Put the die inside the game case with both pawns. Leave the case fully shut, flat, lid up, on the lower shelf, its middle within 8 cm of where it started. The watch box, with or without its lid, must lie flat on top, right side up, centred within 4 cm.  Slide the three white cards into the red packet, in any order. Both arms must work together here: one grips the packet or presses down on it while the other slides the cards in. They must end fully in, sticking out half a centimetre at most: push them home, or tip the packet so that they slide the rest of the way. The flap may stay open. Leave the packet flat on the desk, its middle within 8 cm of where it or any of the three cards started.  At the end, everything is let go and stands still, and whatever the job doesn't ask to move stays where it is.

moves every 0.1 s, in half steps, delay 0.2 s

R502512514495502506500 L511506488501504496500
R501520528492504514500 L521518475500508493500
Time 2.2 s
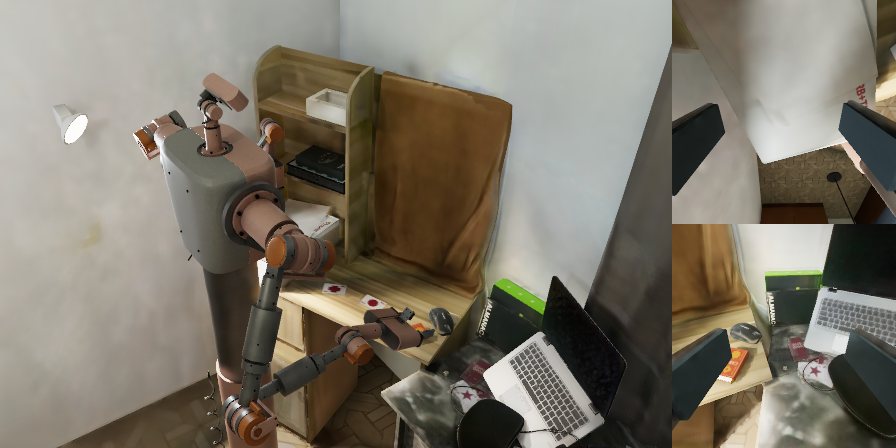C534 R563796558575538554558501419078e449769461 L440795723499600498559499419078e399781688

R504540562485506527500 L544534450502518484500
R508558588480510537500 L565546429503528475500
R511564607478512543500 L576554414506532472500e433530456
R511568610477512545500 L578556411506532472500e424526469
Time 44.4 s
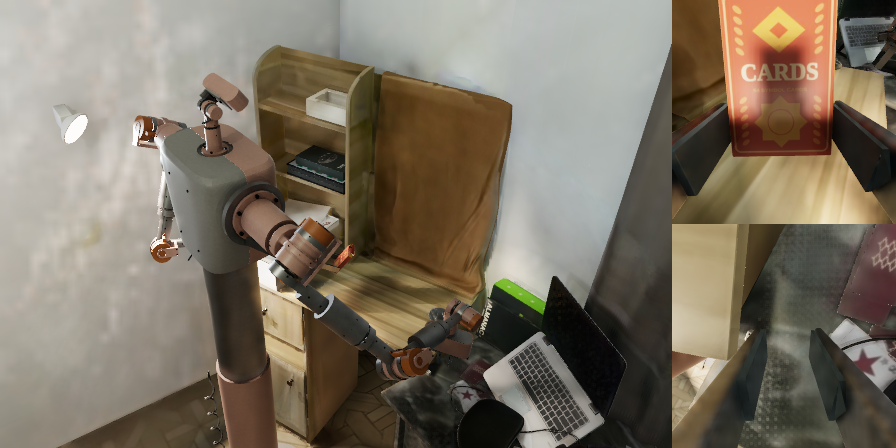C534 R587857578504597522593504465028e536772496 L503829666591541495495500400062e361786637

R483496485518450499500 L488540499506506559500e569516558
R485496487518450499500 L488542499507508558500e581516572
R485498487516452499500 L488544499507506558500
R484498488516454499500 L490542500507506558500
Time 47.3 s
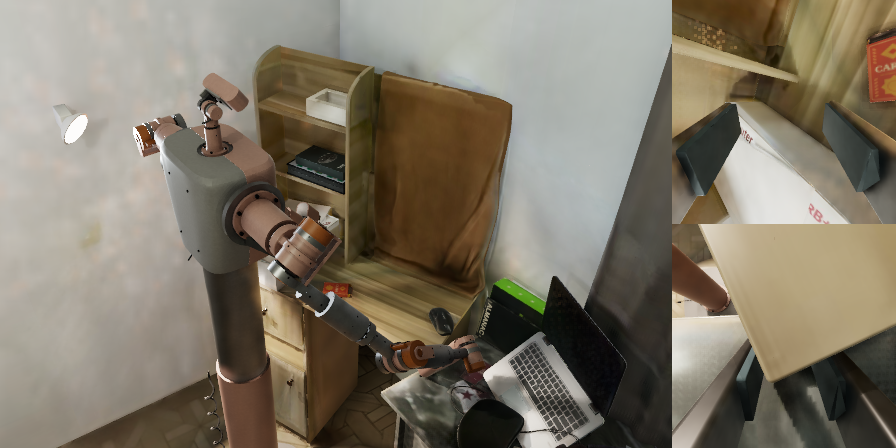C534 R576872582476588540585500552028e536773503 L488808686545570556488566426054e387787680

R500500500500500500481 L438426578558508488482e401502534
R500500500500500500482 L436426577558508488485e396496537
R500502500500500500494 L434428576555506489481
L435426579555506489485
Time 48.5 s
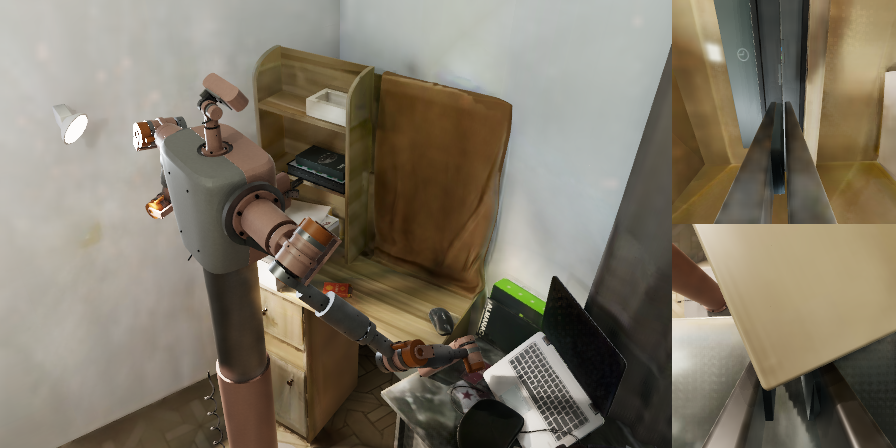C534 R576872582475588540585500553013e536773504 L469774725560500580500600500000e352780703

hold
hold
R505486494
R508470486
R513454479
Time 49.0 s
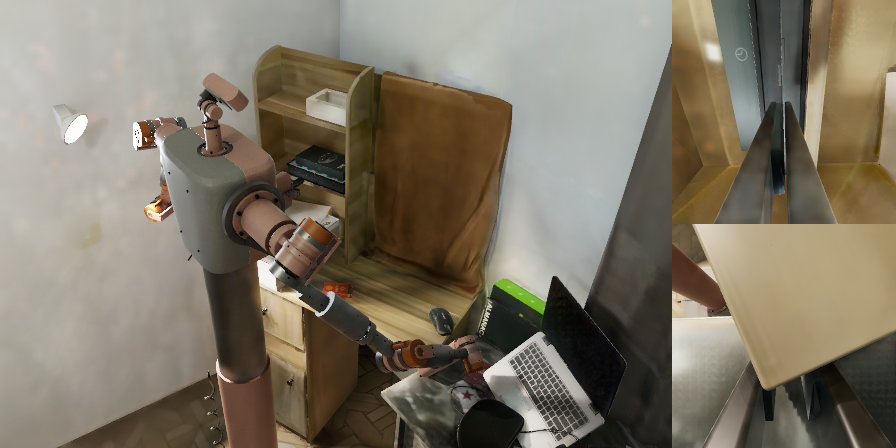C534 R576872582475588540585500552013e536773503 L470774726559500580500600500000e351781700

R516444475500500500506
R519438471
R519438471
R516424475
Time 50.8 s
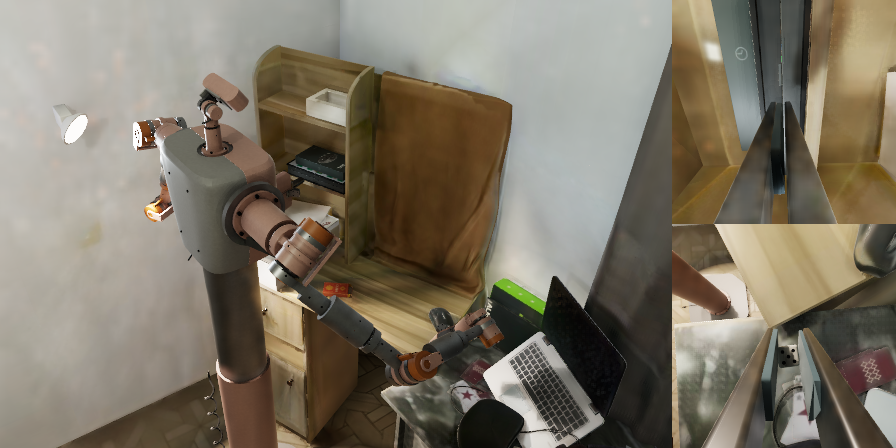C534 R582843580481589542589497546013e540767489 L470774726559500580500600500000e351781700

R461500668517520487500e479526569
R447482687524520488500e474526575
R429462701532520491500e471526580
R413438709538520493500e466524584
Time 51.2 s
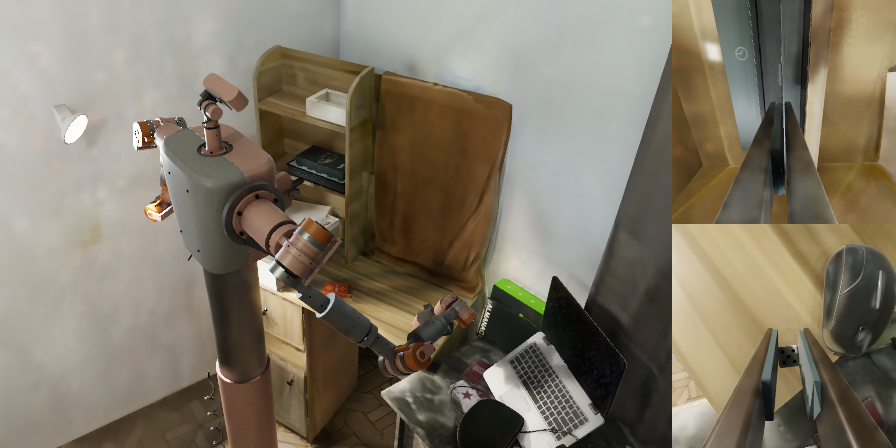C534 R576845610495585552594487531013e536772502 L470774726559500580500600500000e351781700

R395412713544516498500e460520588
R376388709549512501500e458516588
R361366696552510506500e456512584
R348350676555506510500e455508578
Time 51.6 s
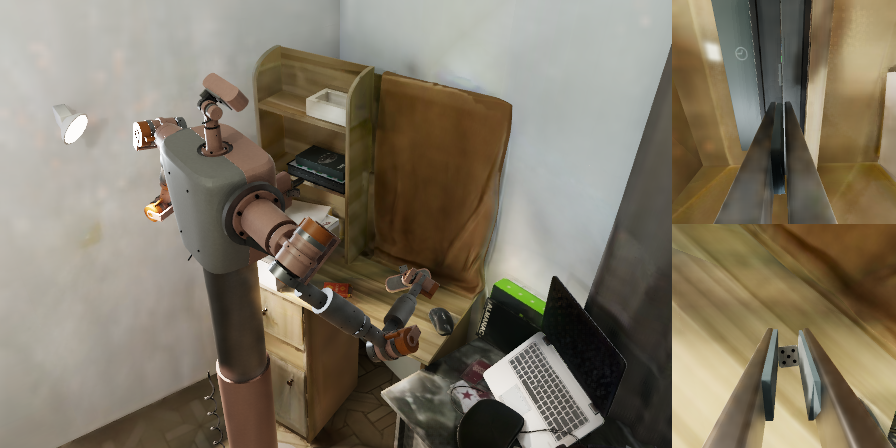C534 R559831652507567573597478510013e529777518 L470774726559500580500600500000e351781700

R342340652555500513500e454506573
R342336624554496515500e456502567
R349344595549494518500e459500559
R363358568543492516500e463498550
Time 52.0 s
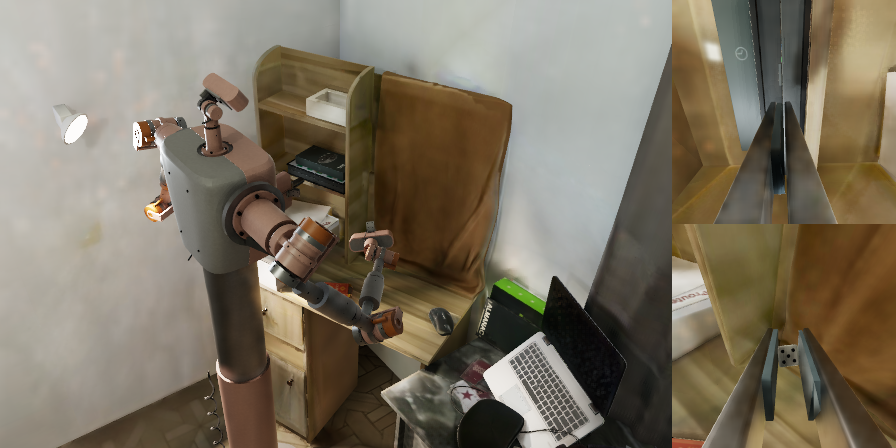C534 R530800686507535593599486498013e521778534 L470774726559500580500600500000e351781700

R386380548535490513500e468498541
R413410530526492509500e478496531
R448448517514494508500e487498518
R479480505e495500506
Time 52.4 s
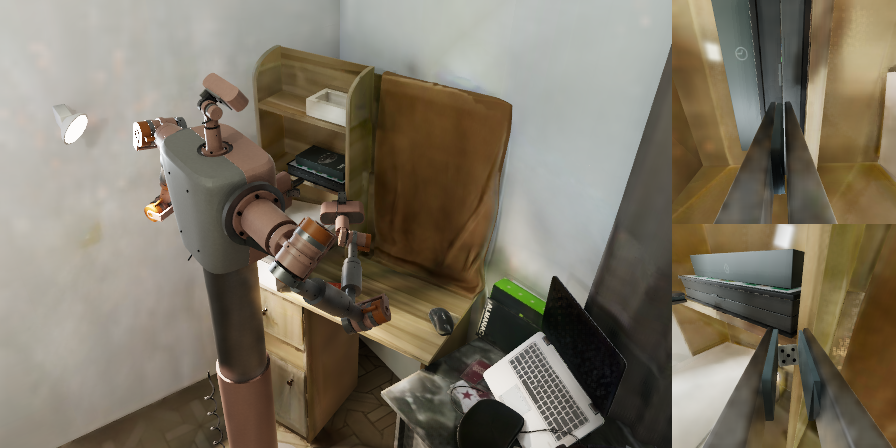C534 R504773699500508600600498500013e514778543 L470774726559500580500600500000e351781700

R497496500
hold
hold
hold
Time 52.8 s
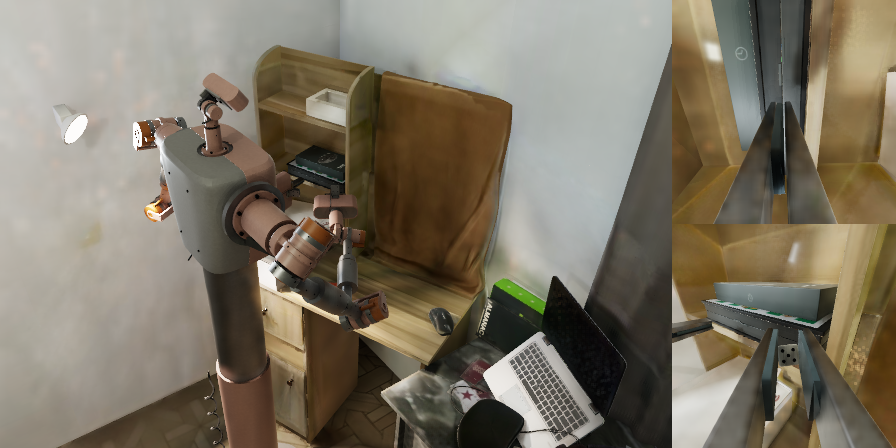C534 R499768701497503600600500503013e512778545 L470774726559500580500600500000e351781700

L507500508
L511500515
L516500522e502506484
L517500525501500498500e503508480
L513500522501498498514
L513500519501498498507
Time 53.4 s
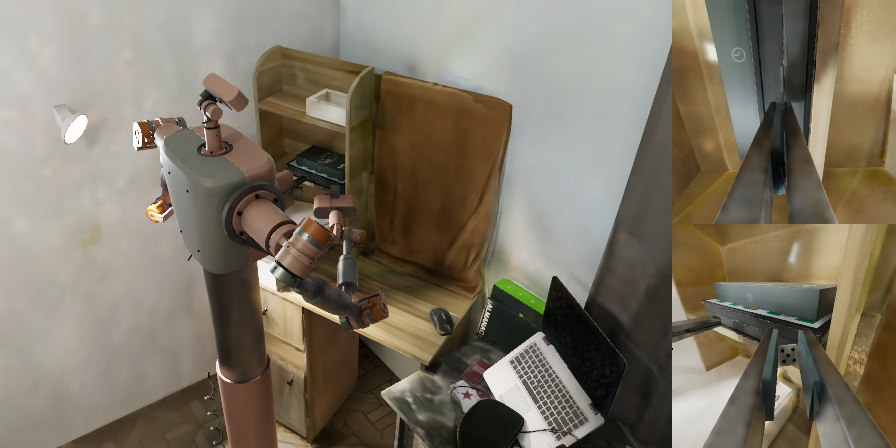C534 R500768701497503600600500503013e512778545 L472774729560500580500600500000e352782700

L511500515
L509500514
L505500506499500502512e498504489
L502498504499500502513e496504485
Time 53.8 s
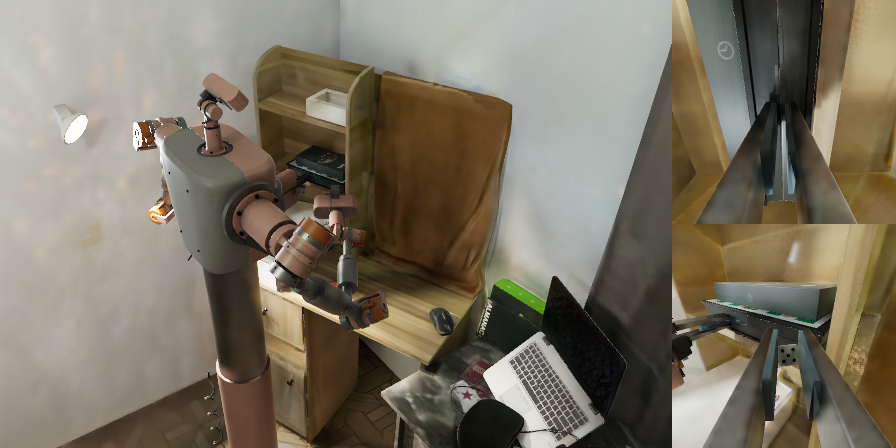C534 R500768701497503600600500503013e512778545 L474775732559499581500600501005e353782699

L500494503496500502508
L502490501492500504500
L502488501492500504510
L502488501493500502509
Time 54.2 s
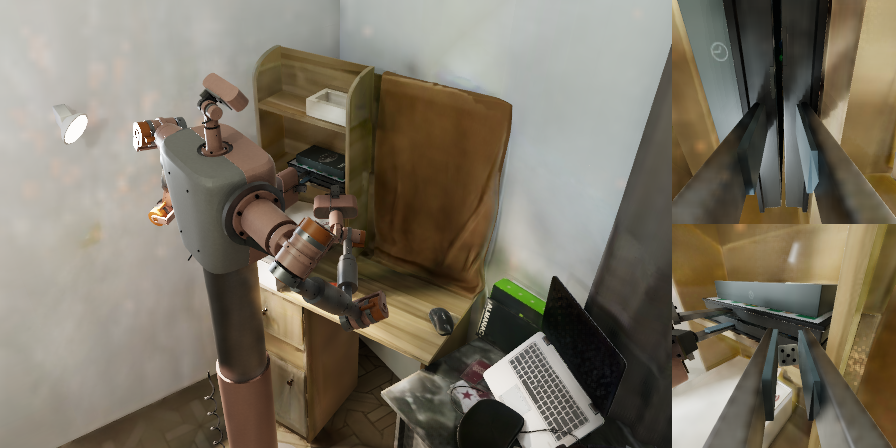C534 R500768701497503600600500503013e512778545 L475774733559502581498600499019e353783698

L500490503495500504511
L500492503494500505509
L502492501493500502510
L502492501493500502507
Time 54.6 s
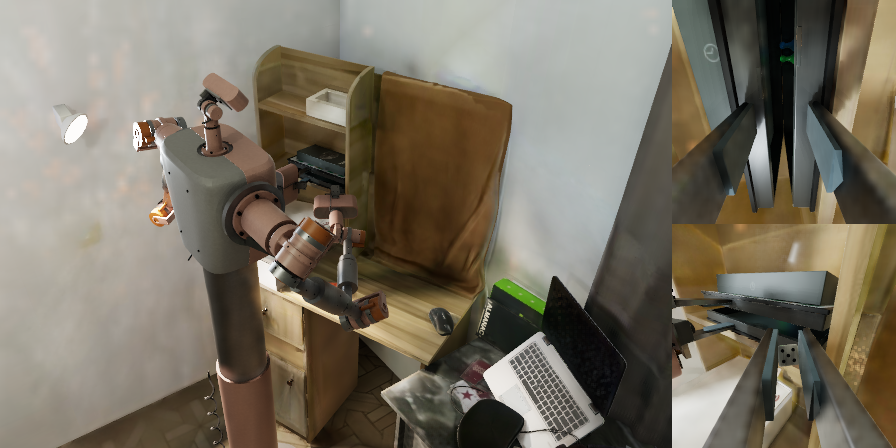C534 R500768701497503600600500503013e512778545 L475772733559508580495600494035e354783697

L502492501495500504509
L500492503495500504507
L500494503496500502507
L503494502496500502505
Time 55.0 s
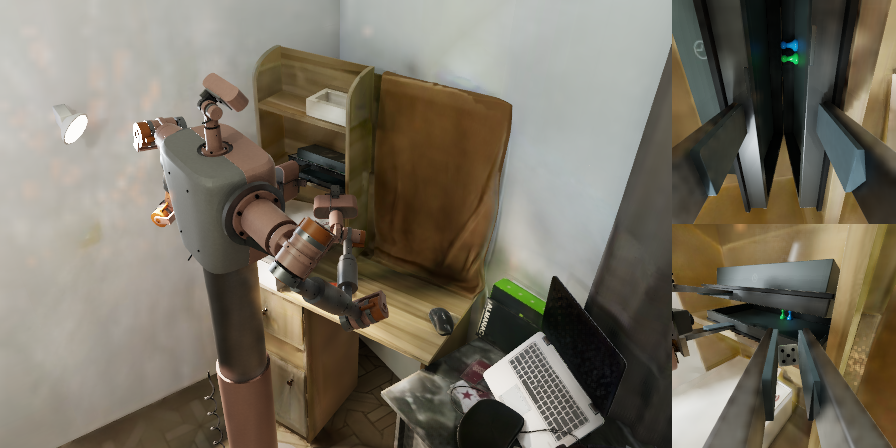C534 R500768701497503600600500503013e513778545 L475771734559512580493599490048e356783697

L502496501497500500506
hold
hold
hold
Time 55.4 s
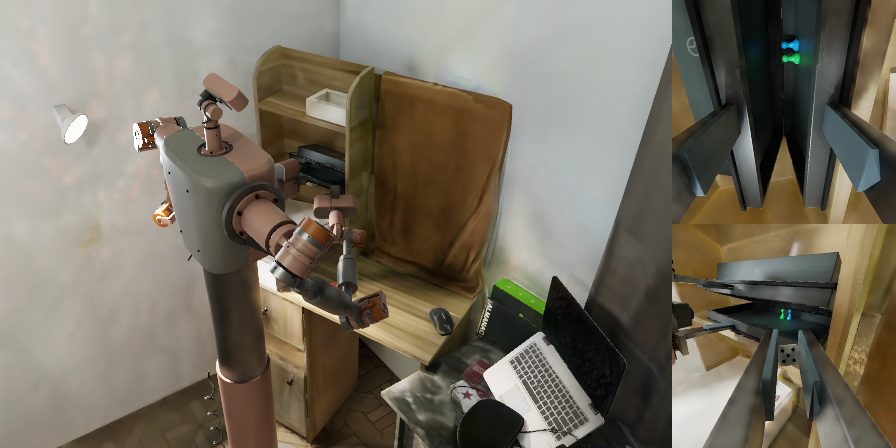C534 R500768701497503600600500503013e513778545 L476770734559515580491599488056e357783697

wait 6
R498502516
R498502530
R496502546
R493502557500502500500
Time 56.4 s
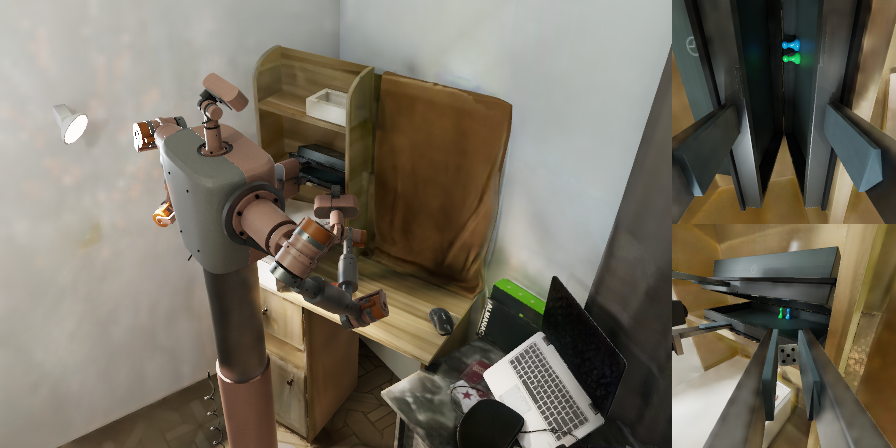C534 R500769702498504600600500502013e513777547 L476770734559515580491599488057e357783697

R495502551e492476548
R495502541
R497500535
R499502532
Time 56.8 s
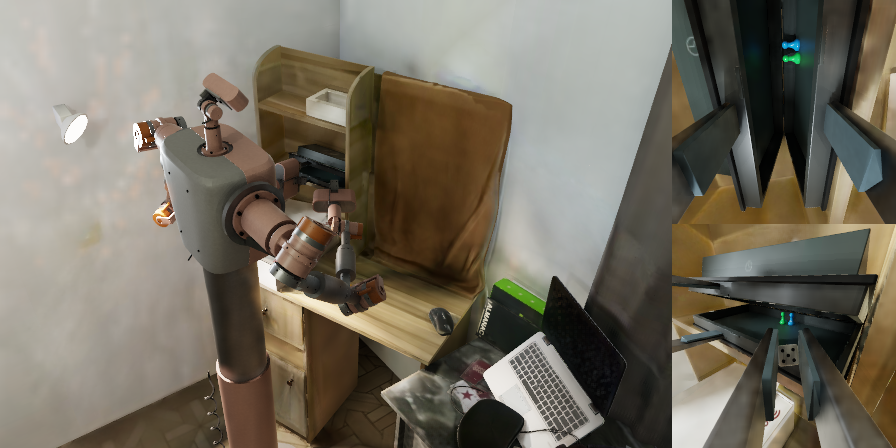C534 R499769712498504600600500502013e512772556 L476770734559515580491599488057e357783697

R499500532
R499500532
R497500528
R498500523
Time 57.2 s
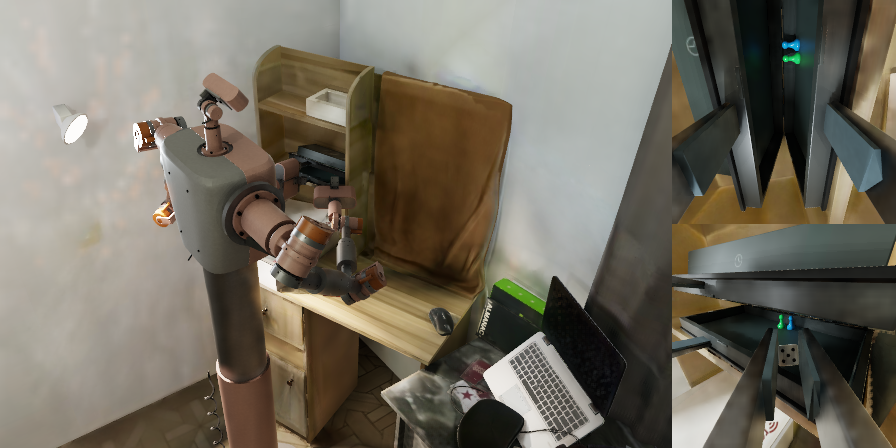C534 R499770719499504600600500501013e512768562 L476770734559515580491599488057e357783697

R499500512
R498500503
hold
hold
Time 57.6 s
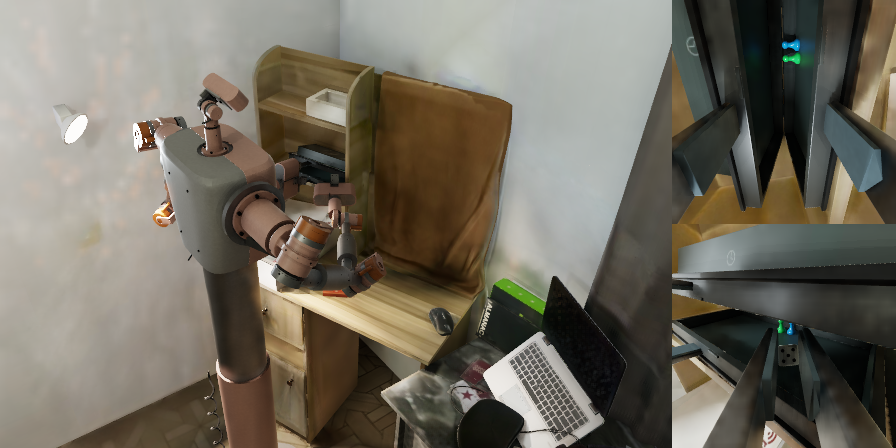C534 R499770722498504600600500502013e513765566 L476770734559515580491599488057e357783697

hold
hold
R500500500500500500514
R500500500498500499510
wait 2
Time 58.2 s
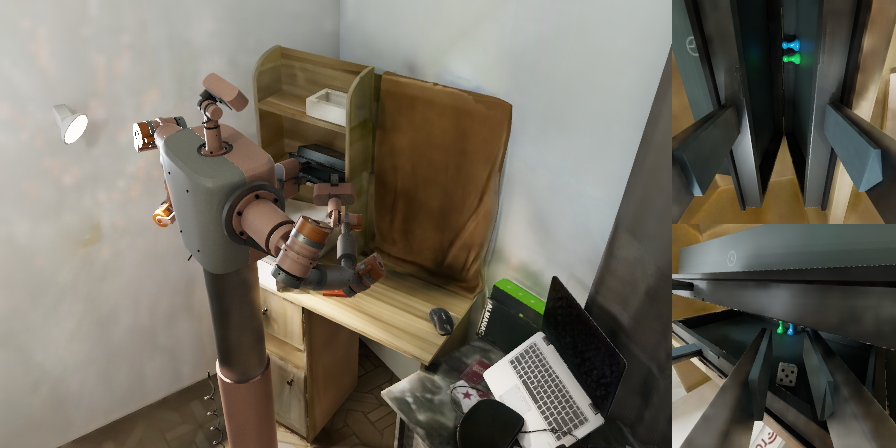C534 R499770722498504600600500502023e513765566 L476770734559515580491599488057e357783697

hold
hold
hold
hold
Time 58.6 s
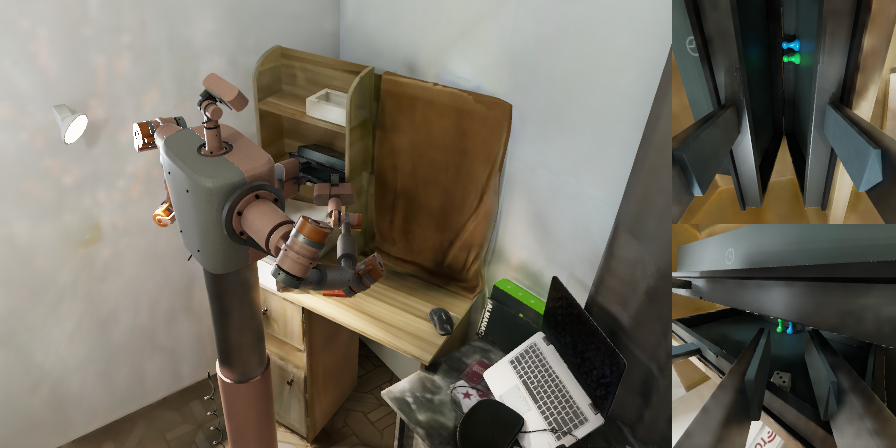C534 R499770722499504600600500501023e513765565 L476770734559515580491599488057e357783697

hold
R501500488
R501498476
R500496460
R504498451
R505498436
R503498425
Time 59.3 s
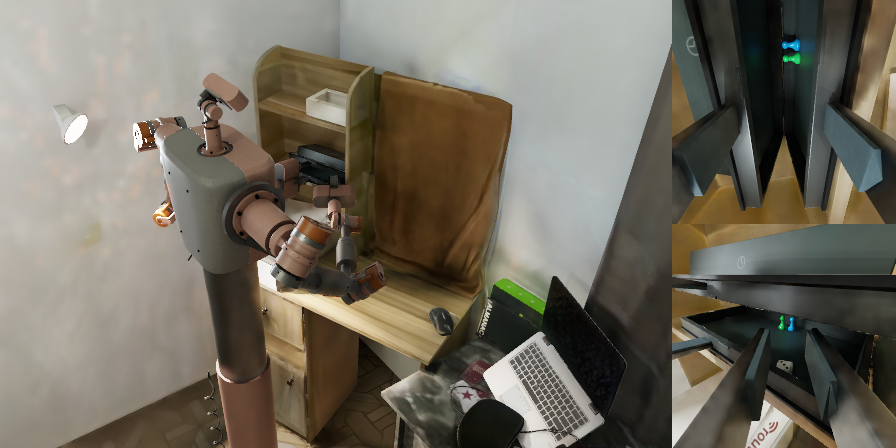C534 R499769717498504600600499502023e512769560 L476770734559515580491599488057e357783697

R503498428
R503500432
R503498452
R502500470
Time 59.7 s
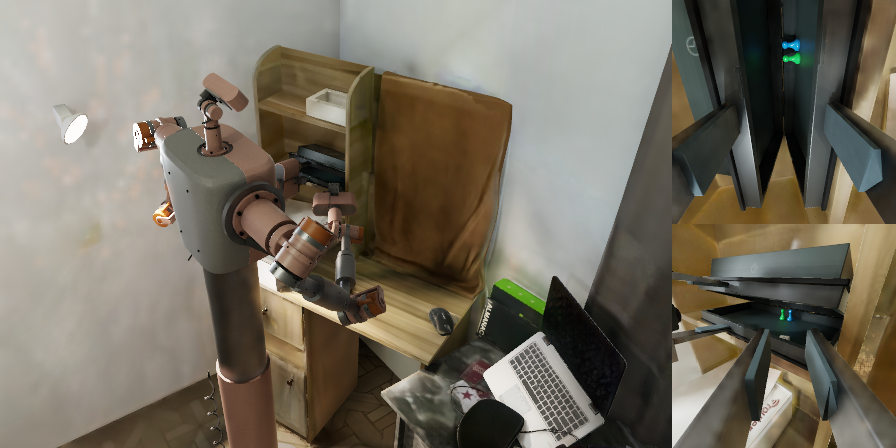C534 R499769703498504600600500502023e511777548 L476770734559515580491599488057e357783697

R501500486
R501498496
hold
hold
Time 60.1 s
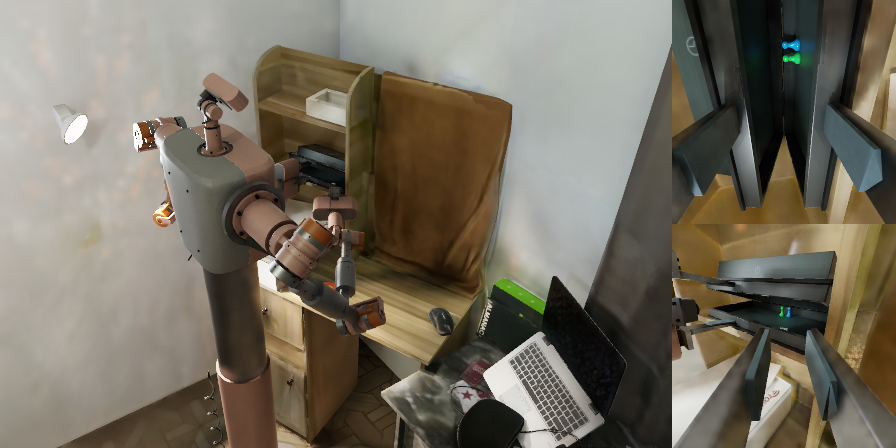C534 R499768698498504600600500502023e510779542 L476770734559515580491599488057e357783697

L500504500502500501495
L500506500503500500495
L498508499507500498490
L497510498508500496491
L497510498510500497487
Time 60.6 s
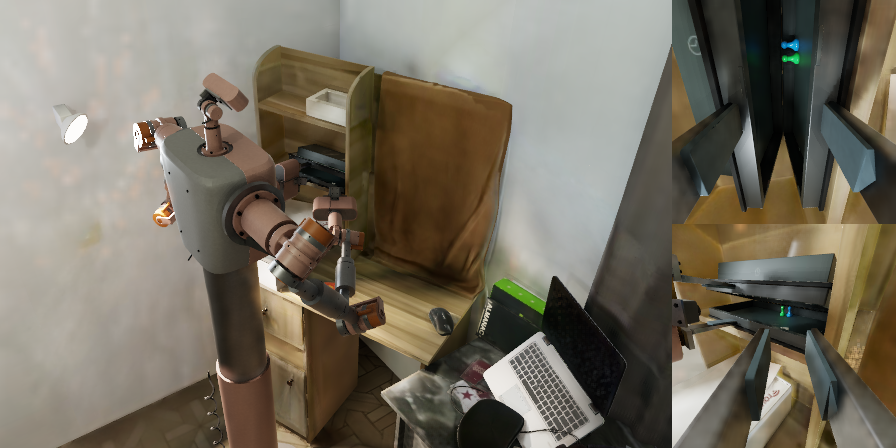C534 R499769698498504600600500502023e510780542 L476770734559513580493599489051e356783697

L498512496510500497489
L498512496508500496486
L498512499508500496489
L498510499510502497489
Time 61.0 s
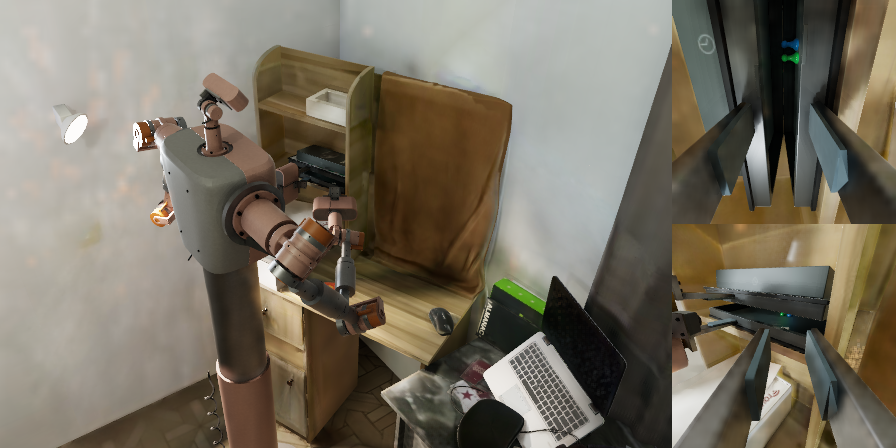C534 R499769698498504600600500502023e510780542 L475772733559507581497600494033e354783697

L498510499508500499491
L497508498506500499486
L498504496503500500488
L489502482
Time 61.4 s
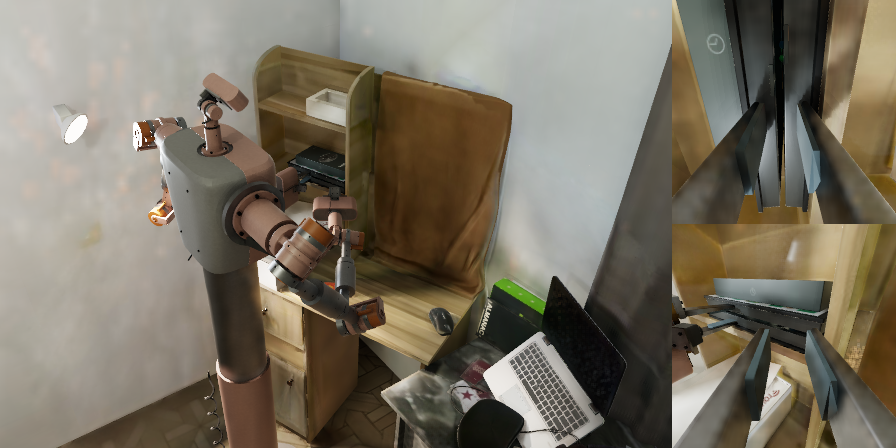C534 R499769698498504600600500502023e510780542 L475774733559501581500600499016e353783697

L480500470
L464500451502500501520
L453500436502500501520e456508448
L459504440499502502518e460506446
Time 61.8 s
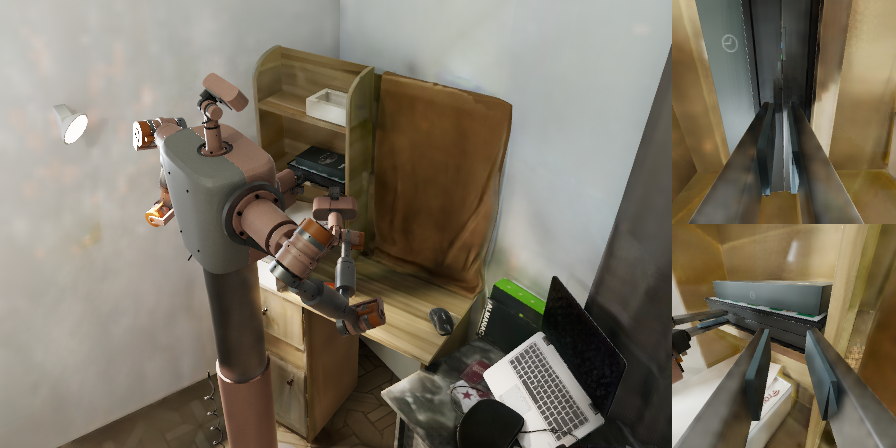C534 R499769698498504600600500502023e510780542 L472774730559499581500600500014e350783695

L469504458499500502512
L485502479
L496502492
hold
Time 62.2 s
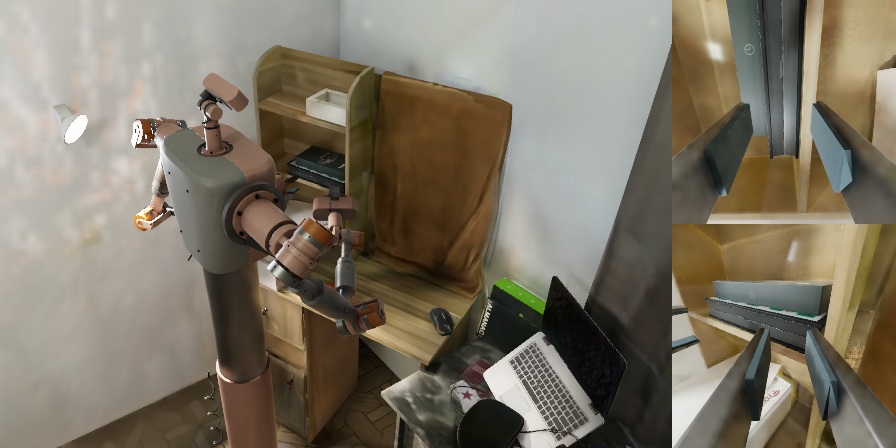C534 R499769698498504600600500502023e510780542 L465774720559500581500600500039e344784687

hold
hold
hold
hold
hold
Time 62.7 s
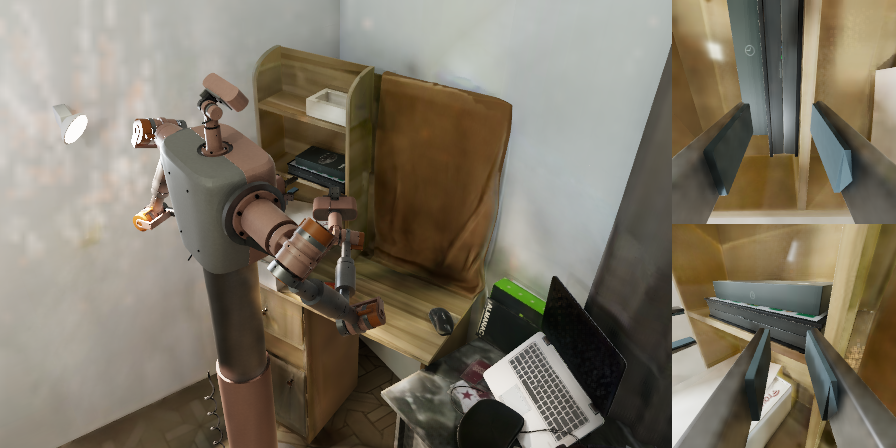C534 R499769698498504600600500502023e510780542 L464774719559500581500600500039e344784687

hold
hold
hold
hold
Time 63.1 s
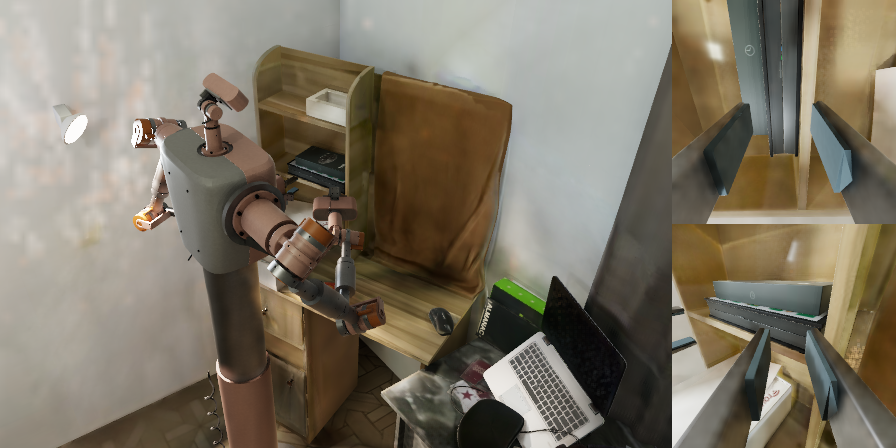C534 R499769698498504600600500502023e510780542 L464774719559500581500600501039e344784687

hold
hold
hold
hold
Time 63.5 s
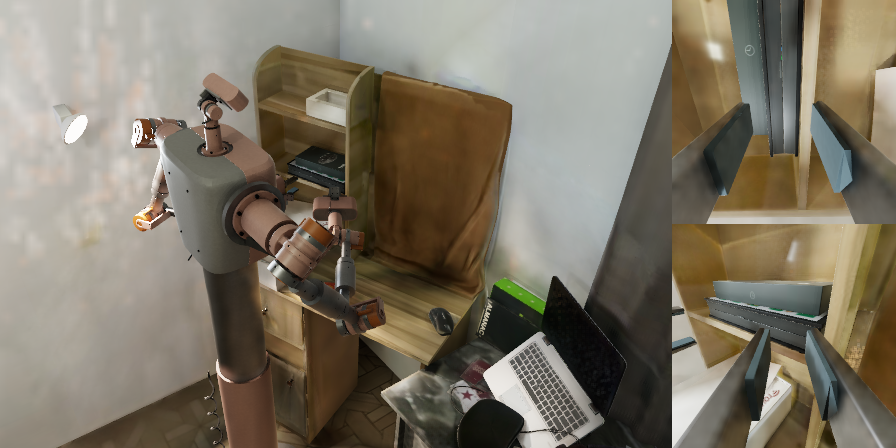C534 R499769698498504600600500502023e510780542 L464774719559500581500600501039e344784687

done
